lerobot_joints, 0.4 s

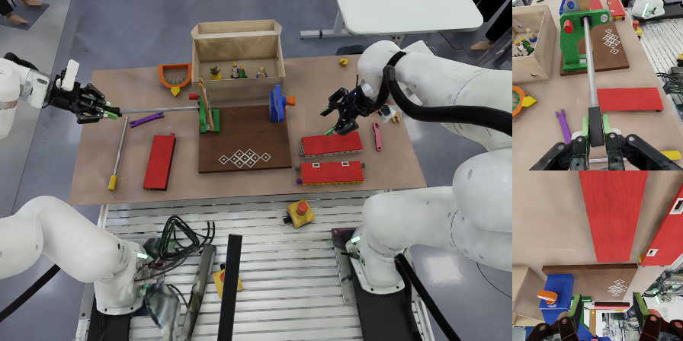R joints 2 -27 0 -159 46 123 62, 344 -271 125, -2 59 -81, -100 -5 -1, 71. L joints -37 -27 57 -143 -28 111 122, 397 386 176, -2 -77 -64, -100 2 0, 17. Camera -193 -21 939, 43 -2 -90, -7 -100 -1
{"right_j1.pos": 1.8, "right_j2.pos": -27.0, "right_j3.pos": 0.2, "right_j4.pos": -159.4, "right_j5.pos": 46.2, "right_j6.pos": 123.4, "right_j7.pos": 62.0, "right_grip.pos": 86, "left_j1.pos": -37.0, "left_j2.pos": -27.4, "left_j3.pos": 57.0, "left_j4.pos": -142.6, "left_j5.pos": -28.5, "left_j6.pos": 110.8, "left_j7.pos": 121.6, "left_grip.pos": 20}

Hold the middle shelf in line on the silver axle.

{"right_j1.pos": -0.4, "right_j2.pos": -23.6, "right_j3.pos": -1.4, "right_j4.pos": -161.4, "right_j5.pos": 43.5, "right_j6.pos": 127.2, "right_j7.pos": 57.3, "right_grip.pos": 95, "left_j1.pos": -37.0, "left_j2.pos": -27.4, "left_j3.pos": 57.0, "left_j4.pos": -142.6, "left_j5.pos": -28.5, "left_j6.pos": 110.8, "left_j7.pos": 121.6, "left_grip.pos": 0}
